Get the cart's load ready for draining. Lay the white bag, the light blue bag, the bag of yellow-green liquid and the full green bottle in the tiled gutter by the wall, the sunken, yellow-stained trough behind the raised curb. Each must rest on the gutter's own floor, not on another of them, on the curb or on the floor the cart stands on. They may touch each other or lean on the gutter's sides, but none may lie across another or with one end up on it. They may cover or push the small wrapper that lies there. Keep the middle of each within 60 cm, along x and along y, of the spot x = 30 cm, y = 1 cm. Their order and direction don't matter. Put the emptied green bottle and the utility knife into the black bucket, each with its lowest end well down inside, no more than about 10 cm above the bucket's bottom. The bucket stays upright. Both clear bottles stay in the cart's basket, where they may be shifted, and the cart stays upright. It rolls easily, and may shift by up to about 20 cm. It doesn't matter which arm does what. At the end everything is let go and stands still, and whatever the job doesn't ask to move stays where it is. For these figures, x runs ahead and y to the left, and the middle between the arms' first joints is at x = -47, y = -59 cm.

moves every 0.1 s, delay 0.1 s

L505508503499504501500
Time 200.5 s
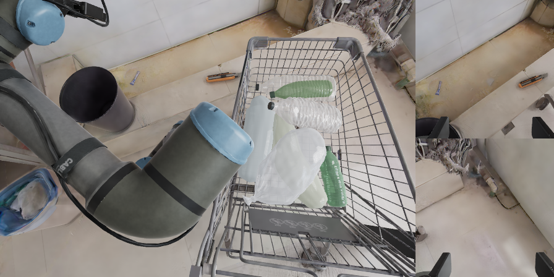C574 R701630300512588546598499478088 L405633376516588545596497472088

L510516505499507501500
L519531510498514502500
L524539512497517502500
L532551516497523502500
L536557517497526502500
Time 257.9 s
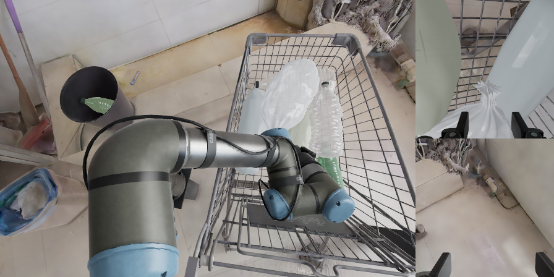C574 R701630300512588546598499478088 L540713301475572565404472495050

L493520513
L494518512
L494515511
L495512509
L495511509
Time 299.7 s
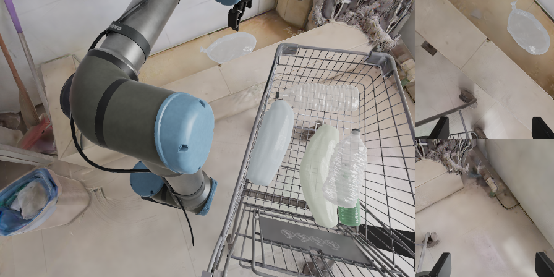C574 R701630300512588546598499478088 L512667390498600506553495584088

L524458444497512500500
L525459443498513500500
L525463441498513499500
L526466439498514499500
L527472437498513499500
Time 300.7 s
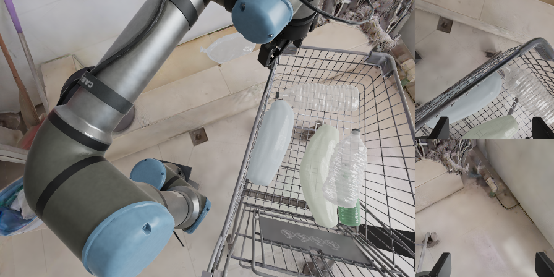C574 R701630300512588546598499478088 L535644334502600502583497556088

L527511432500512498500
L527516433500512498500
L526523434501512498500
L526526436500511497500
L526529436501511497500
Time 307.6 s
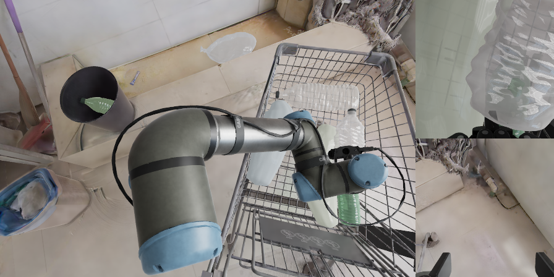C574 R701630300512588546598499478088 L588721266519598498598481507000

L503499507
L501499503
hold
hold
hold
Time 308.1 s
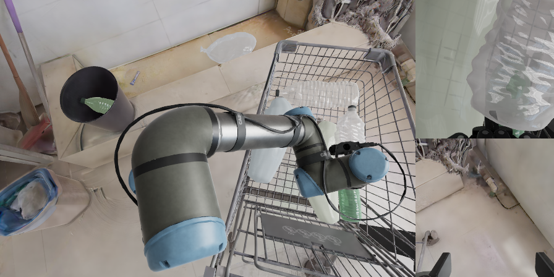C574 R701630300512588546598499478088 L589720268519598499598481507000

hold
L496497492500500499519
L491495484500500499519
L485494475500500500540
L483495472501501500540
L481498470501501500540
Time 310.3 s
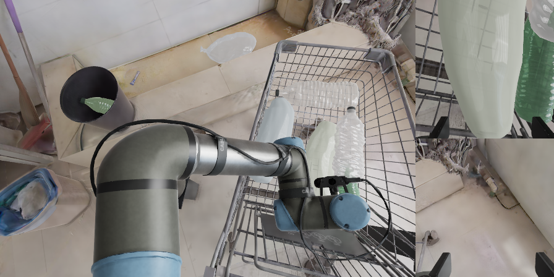C574 R701630300512588546598499478088 L575720245520598502598480505087

L504525504504492498500
L503526504503492498500
L503521503502495499500
L502517502502497500500
L502514502
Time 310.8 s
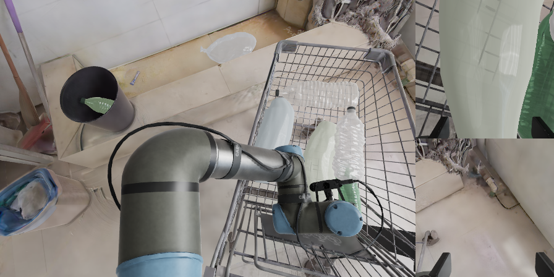C574 R701630300512588546598499478088 L577730247522597509596477514087

L502513502
L502514501
L502514501
L502514501
L502514502
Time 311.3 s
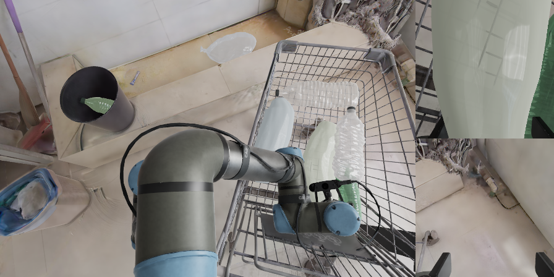C574 R701630300512588546598499478088 L578734247522597510596477514088

L500510502
L499506501
L498502501500500501460
L499502500500500501460
L499502500500500501460
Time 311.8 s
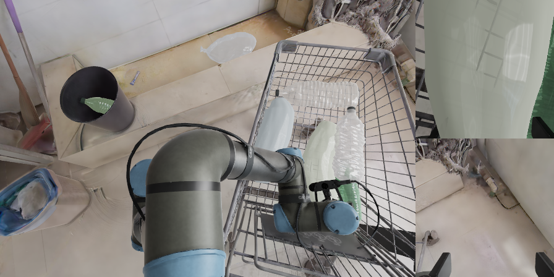C574 R701630300512588546598499478088 L579736248522597510596477514085

L499502500500500501460
L499502500500500500460
L499502500500500500460
L499502500500500500460
L498502500
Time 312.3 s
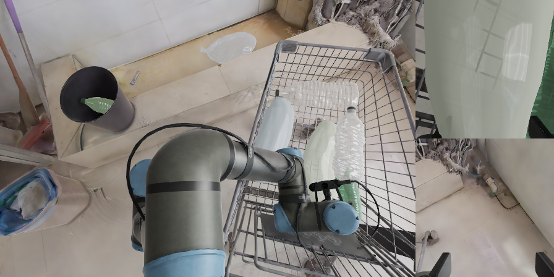C574 R701630300512588546598499478088 L579736248522597510596477514082

L498503500
L498503500
L499502500
L499502500
L498502500
L498502500
L498502500
L499502500
L499502500
L498502500
L499502500
L499502500
L499502500
L499502500
L498502500
L498502500
L499497501496500501490
L499491501493500502490
L497487502491501502490
L496485502492503502490
L491490502495506503490
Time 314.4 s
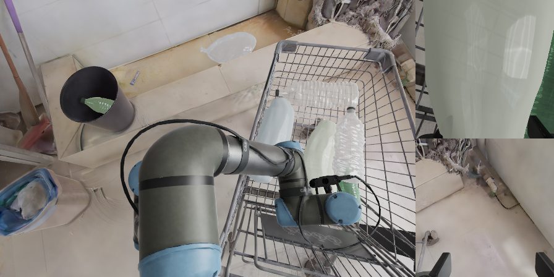C574 R701630300512588546598499478088 L577733248519598500597481515080

L486495500498509504490
L488502499503508503490
L491506499505506502490
L496510499507502501460
L497513499507501500460
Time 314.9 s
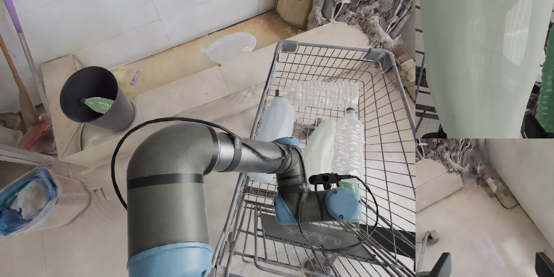C574 R701630300512588546598499478088 L573733248515599501599485504076

L498511499505500500460
L497507500502500501460
L496504500500500502514
L496504500500500501512
L497504500500500501512
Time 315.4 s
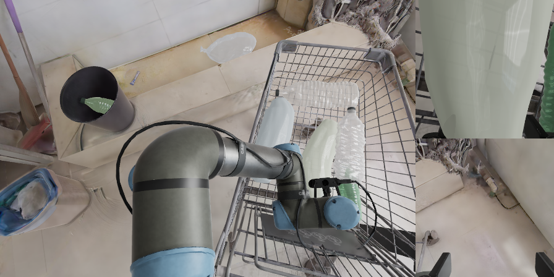C574 R701630300512588546598499478088 L573735248515599506599484504079

L498503500500500501508
hold
hold
hold
hold
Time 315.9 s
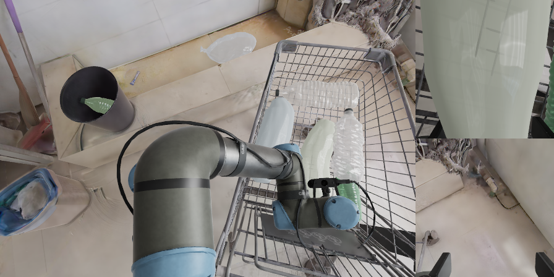C574 R701630300512588546598499478088 L572736248515599506599485504087

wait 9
L500504502501497501500
L500509504502494501500
L500512504502494501500
L500513503501497501500
L499509502
L498505501
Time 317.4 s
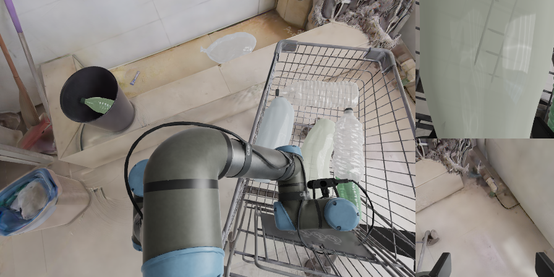C574 R701630300512588546598499478088 L573739249514599508599486509088

L497502501500500501460
L498502500500500501460
L498502500500500501460
L498502500500500501460
L498501500500500500460
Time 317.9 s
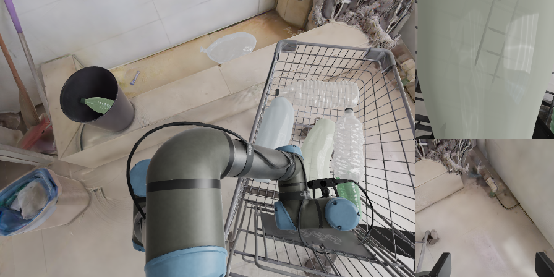C574 R701630300512588546598499478088 L573739249513599508599486509085

L498501500500500500460
L498501500
L498501500
L498501500
L498501500
L498501500
L498501500
L498501500
L498501500
L498501500
L498501500
L498501500
L498501500
L498501500
L498501500
L498501500
L498501500
L498501500
L497495499497500502490
L495489497493500503490
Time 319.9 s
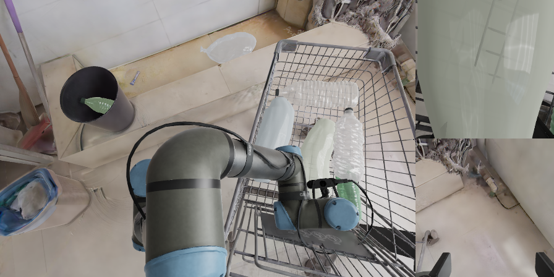C574 R701630300512588546598499478088 L573739249513599508599486509084

L494480495489501504490
L495473494487501502490
L495465495486502503490
L493460496484502503490
L493456498483502504490
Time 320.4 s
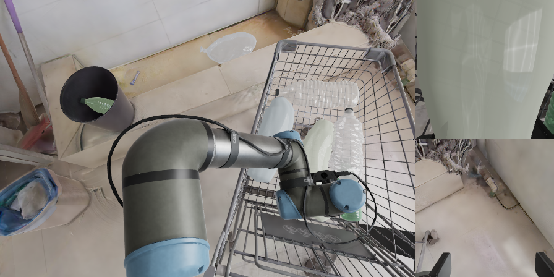C574 R701630300512588546598499478088 L569728247506599487599495509083

L493454499483501503490
L494453501483501503490
L494453502483502503490
L494454505483502503490
L494455506483502502490
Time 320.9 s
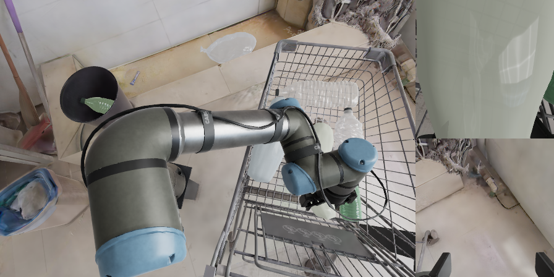C574 R701630300512588546598499478088 L566707247499592460600504506082

L494456508483502502490
L494457509483502502490
L494459512483502502490
L494461513483501502460
L496463516483502502460
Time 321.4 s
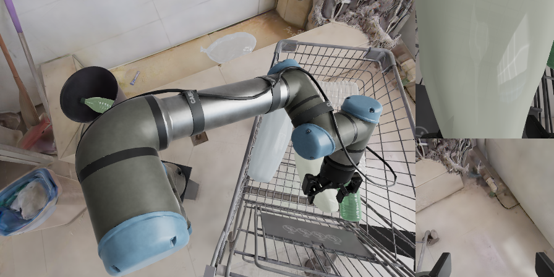C574 R701630300512588546598499478088 L563688252494577437600509502075

L496465517483502503460
L497466521483502502460
L497466523483501502460
L498468529485502502460
L499469533487502502460
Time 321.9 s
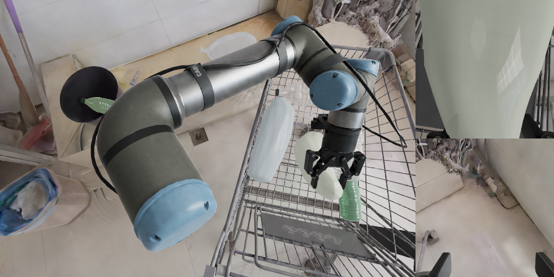C574 R701630300512588546598499478088 L561673262489557419599513496070

L500474538491503502490
L501478540494503501490
L503483542497503501490
L503485543498503500490
L504489544498503500490
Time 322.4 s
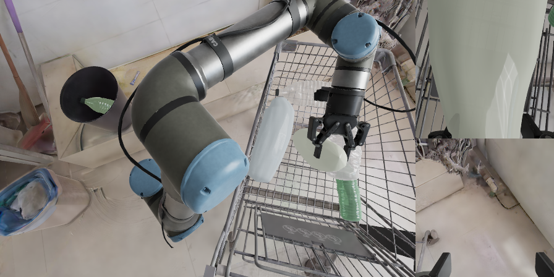C574 R701630300512588546598499478088 L562663280484549414598515490068

L503491545498503500490
L504494546498503500490
L503496546498503500490
L503499541498502500490
L503501537498501500490
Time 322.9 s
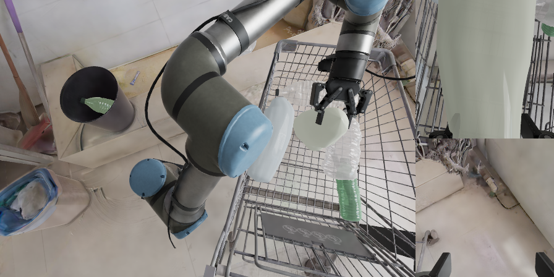C574 R701630300512588546598499478088 L564660301480546414598514485067

L502503528
L502503523499501500490
L501503512
L501502506
hold
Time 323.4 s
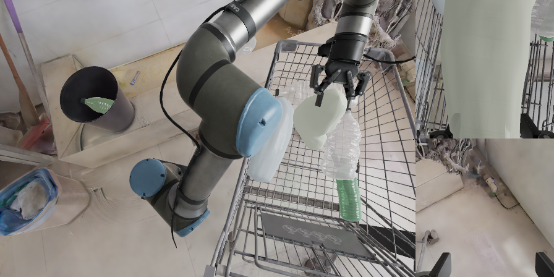C574 R701630300512588546598499478088 L564660310479545413598514483066

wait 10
L500501500
L500500500
L498495500
L496490500500499500490
L493480499500498500490
L490471498500496500490
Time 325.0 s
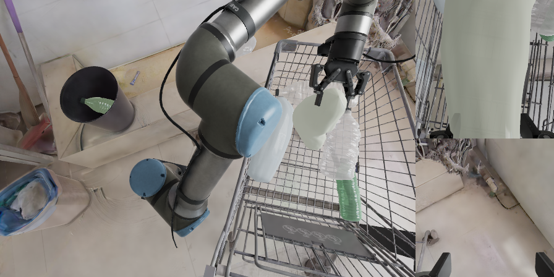C574 R701630300512588546598499478088 L563658310480545413598514484066

L487462497500495500490
L485456497500495499490
L484451497500494499490
L483448497500493500490
L483449497500493500490
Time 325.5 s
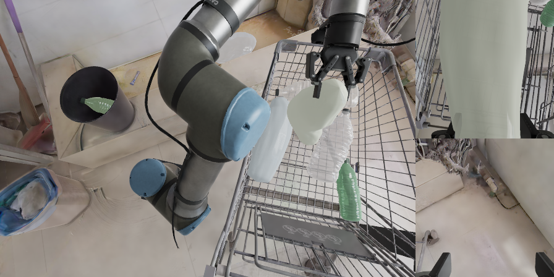C574 R701630300512588546598499478088 L557639309487545411599513493064

L484452496500494500490
L487459497500495499490
L488465497501495500490
L491475498501496500460
L494482498500497500460
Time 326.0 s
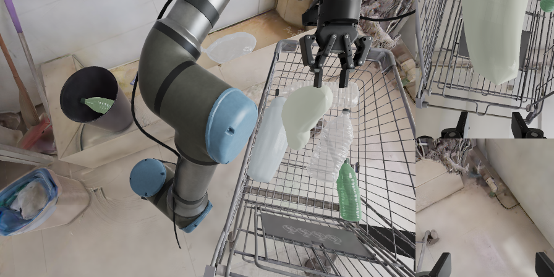C574 R701630300512588546598499478088 L550622308494545411599514501039

L497489499500498500461
L500500500500500500478
L500500500500500500490
hold
L500498500
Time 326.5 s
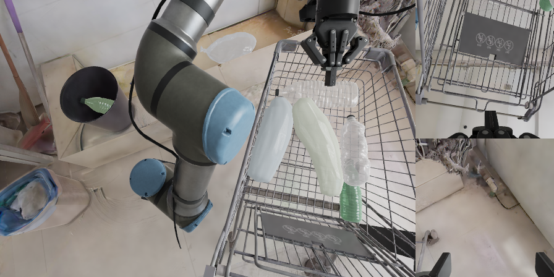C574 R701630300512588546598499478088 L550620308495545411599514502000

L500499500
hold
hold
hold
hold
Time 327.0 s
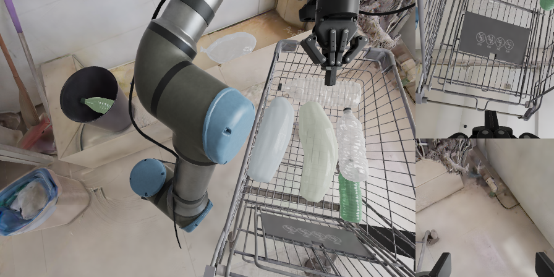C574 R701630300512588546598499478088 L550620308495544411599514502000

L503506502503503495540
L505512504506507490540
L508523508510514482540
L510529510512518477540
L513534512514522474540
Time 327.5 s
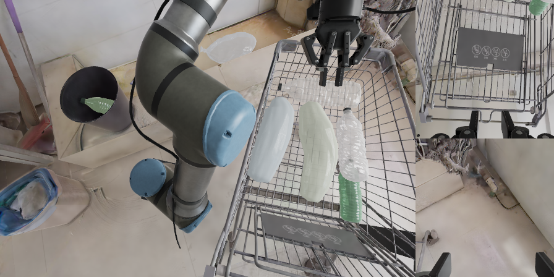C574 R701630300512588546598499478088 L553627311493555417599494488041

L513535513514523475540
L513535513514526476534
L513535513513527477520
L513535512513529479507
L513536513512530480500
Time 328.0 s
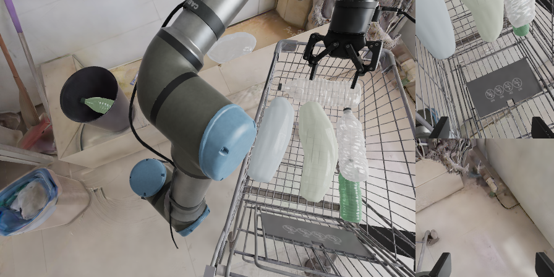C574 R701630300512588546598499478088 L559643317487575435577466446088

L513536512511532482500
L513536513510533483500
L513536512508535484500
L513538513507536485500
L514538512506537487500
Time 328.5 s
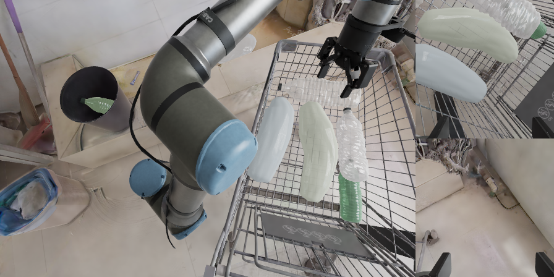C574 R701630300512588546598499478088 L565660323481588456526462412088

L514539512505537489500
L514539511503538491500
L513540511502538492500
L513540511499539493500
L513540510498539494500
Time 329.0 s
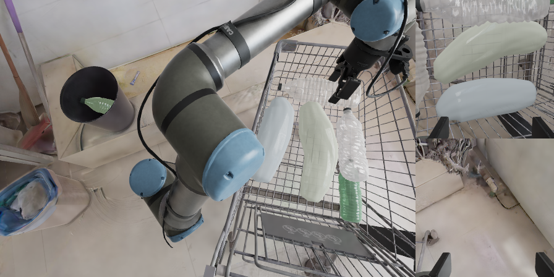C574 R701630300512588546598499478088 L572679329474593476459466415088

L513541510496540496500
L513542509496539496500
L511547509494539498500
L509550508493538499500
L503553506494529502500
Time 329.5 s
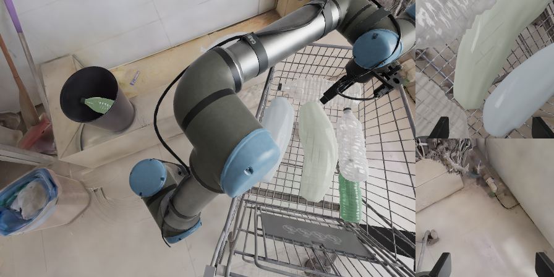C574 R701630300512588546598499478088 L577697333467593486419464454088

L499552503495520503500
L495541500497509503500
L495530499498504503500
L496515499
L498508500
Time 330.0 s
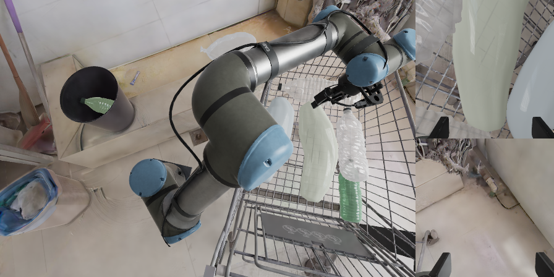C574 R701630300512588546598499478088 L576714334461591487414459471088

hold
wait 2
L501506493500503500500
L502510486500505501500
L503515478500508501500
L503516476499508502500
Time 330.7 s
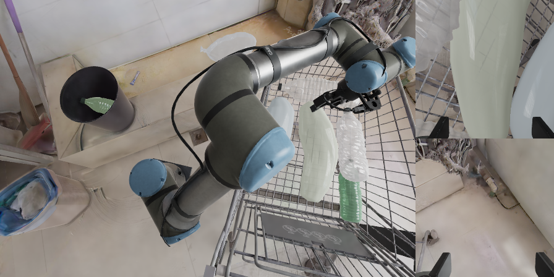C574 R701630300512588546598499478088 L577717330460591489413458475088

L501516480499507501500
L499514486499505501500
L497513493
L496511496
L495512499
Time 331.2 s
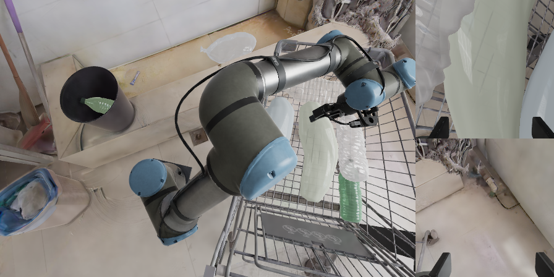C574 R701630300512588546598499478088 L576724324458590491412457482088

L495512499
L495511499
L494512499
L494511499
L495511500
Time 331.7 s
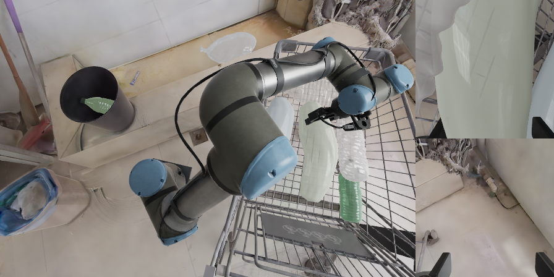C574 R701630300512588546598499478088 L574729323458590491412457482088

L495511499
L495512499
L496509499
L499505499
L501504500500500500460
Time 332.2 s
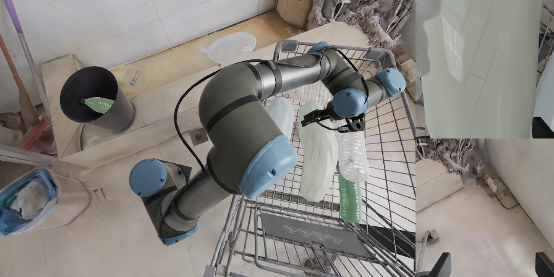C574 R701630300512588546598499478088 L572732323458590492412457482088

L501502500500500500460
L501502500500500500460
L499499499500500500460
L500500499500500500460
L499499498500500500460
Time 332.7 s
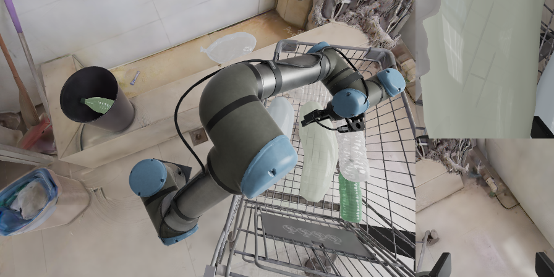C574 R701630300512588546598499478088 L572732323457590492412457482085

L500500499500500500460
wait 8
L495494499503498501490
L491488498506496503490
L485478496509493505490
L483472495511491506490
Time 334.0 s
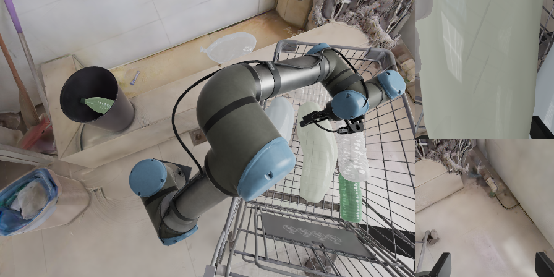C574 R701630300512588546598499478088 L569729322454589495414455475084

L480466492513488507490
L478463490515486508490
L478461485514485509490
L479461483514485509460
L482461480513484509460
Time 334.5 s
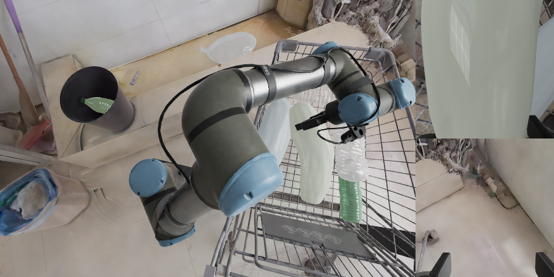C574 R701630300512588546598499478088 L558713317443582502429452448079

L483461478514484509460
L485462475513483509460
L486464473513483509460
L489466471512481508460
L490467469511481508490
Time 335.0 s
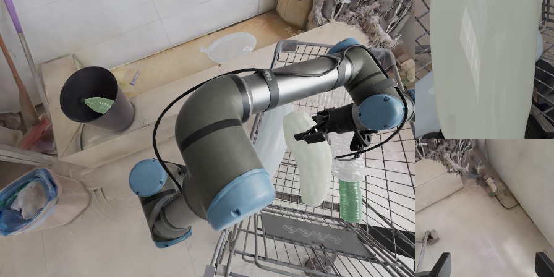C574 R701630300512588546598499478088 L551698305430572501455457422075

L493468468510480508490
L495470467510480509490
L498474467510480508490
L499476468509480508490
L501478469508479507490
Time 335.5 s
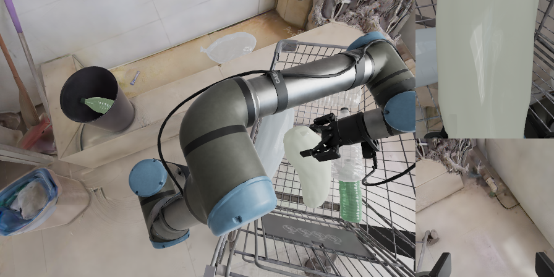C574 R701630300512588546598499478088 L549685290423563488488467406073

L503480470508479507490
L505484472507479506490
L506485474506479506490
L507488477506478505490
L507489479506478505490
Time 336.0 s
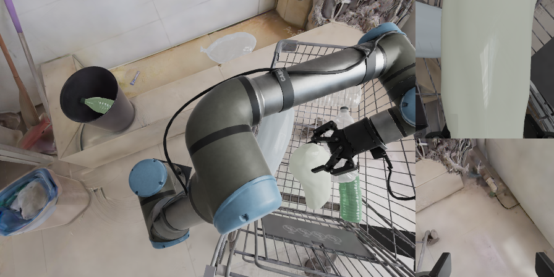C574 R701630300512588546598499478088 L551677278425557468524478405071

L508491482505478504490
L508491484504478503490
L508492486504478504490
L507493487504478504490
L508494488504478505490
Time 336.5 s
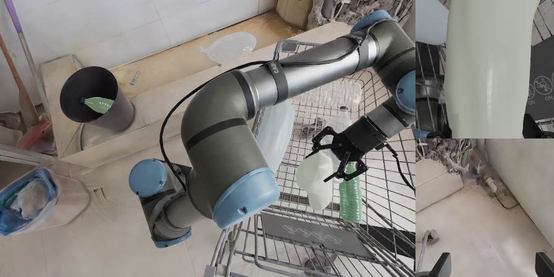C574 R701630300512588546598499478088 L554674270436555447556488418070

L508494488504478505490
L509494487504478506490
L509495487505479505490
L508496487505481505490
L507496488505482505490
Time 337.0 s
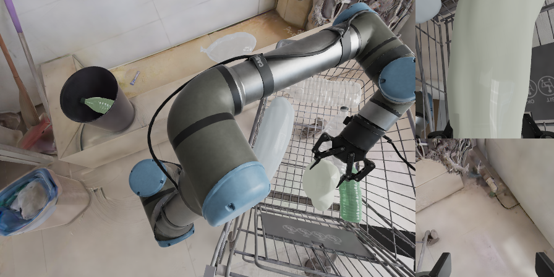C574 R701630300512588546598499478088 L558673264452555432581499442068

L506497490503486504490
L505497492503489503490
L502498496502495501490
L501498498
hold
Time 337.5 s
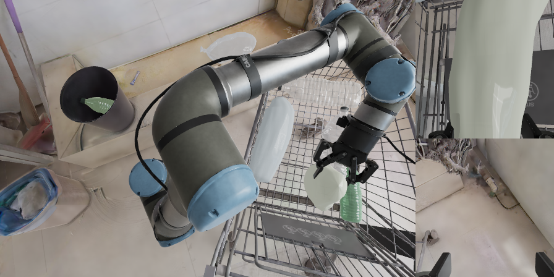C574 R701630300512588546598499478088 L560672261460556427589505454068

hold
L504497502498497502490
L508496503497493504490
L514496506495489507490
L517496506495488508490
L519496508494487509490
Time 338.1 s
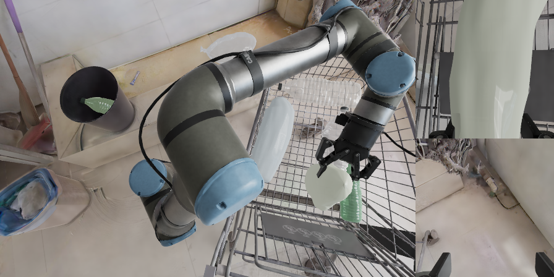C574 R701630300512588546598499478088 L564671263464549421593509464066

L519496507495487509490
L518498507496487508490
L518498506496488508490
L514499505497490507460
L512499504498492506460
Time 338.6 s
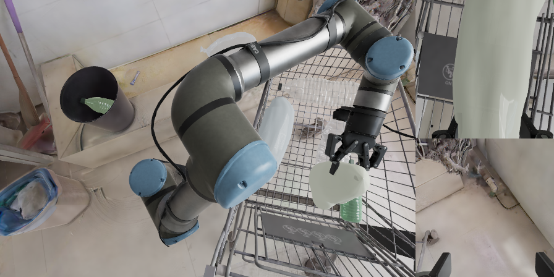C574 R701630300512588546598499478088 L572670266475539412596520482062

L506500502499495503525
L503500501499498501526
L500500500500500500526
L500500500500500500520
L501500500500500500506
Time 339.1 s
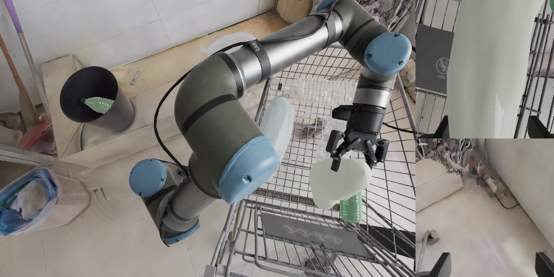C574 R701630300512588546598499478088 L574670266477538411596523485088

hold
hold
hold
hold
hold
